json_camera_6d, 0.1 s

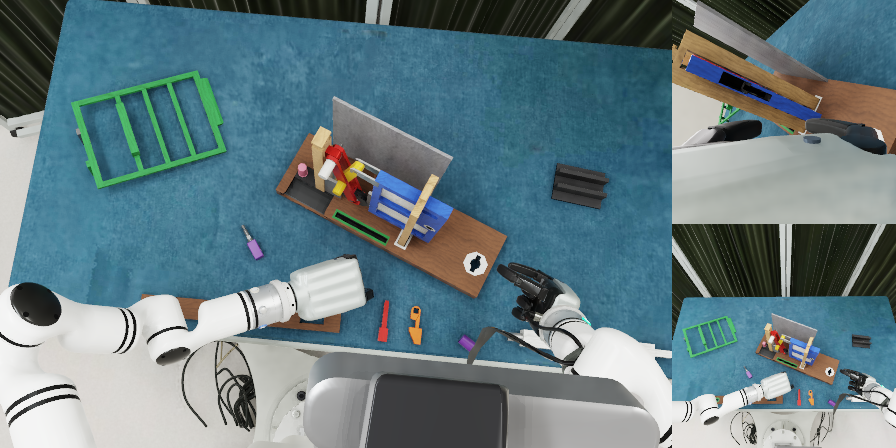R 263 67 965, -65 -60 46, 57 1 82, 33, tips -9 74 133, -8 130 139, -15 90 84, -33 89 79, -52 94 76. L 13 118 1040, 17 14 98, 96 -26 -13, 37, tips -7 64 136, -5 123 143, 6 84 87, 23 85 82, 42 91 79. Camera 1118, 0 -21 -98
{"right": {"position": [0.263, 0.067, 0.965], "rotation": [0.499, -0.797, -0.339, 0.571, 0.008, 0.821], "gripper": 0.033, "thumb": [-0.009, 0.074, 0.133], "index": [-0.008, 0.130, 0.139], "middle": [-0.015, 0.090, 0.084], "ring": [-0.033, 0.089, 0.079], "little": [-0.052, 0.094, 0.076]}, "left": {"position": [0.013, 0.118, 1.040], "rotation": [-0.236, -0.955, 0.180, 0.956, -0.261, -0.130], "gripper": 0.037, "thumb": [-0.007, 0.064, 0.136], "index": [-0.005, 0.123, 0.143], "middle": [0.006, 0.084, 0.087], "ring": [0.023, 0.085, 0.082], "little": [0.042, 0.091, 0.079]}}

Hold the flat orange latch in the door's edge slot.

{"right": {"position": [0.256, 0.077, 0.955], "rotation": [0.526, -0.808, -0.266, 0.524, 0.062, 0.850], "gripper": 0.030, "thumb": [-0.009, 0.074, 0.133], "index": [-0.008, 0.130, 0.139], "middle": [-0.015, 0.090, 0.084], "ring": [-0.033, 0.089, 0.079], "little": [-0.052, 0.094, 0.076]}, "left": {"position": [0.041, 0.126, 1.048], "rotation": [-0.152, -0.972, 0.180, 0.979, -0.173, -0.106], "gripper": 0.034, "thumb": [-0.007, 0.064, 0.136], "index": [-0.005, 0.123, 0.143], "middle": [0.006, 0.084, 0.087], "ring": [0.023, 0.085, 0.082], "little": [0.042, 0.091, 0.079]}}
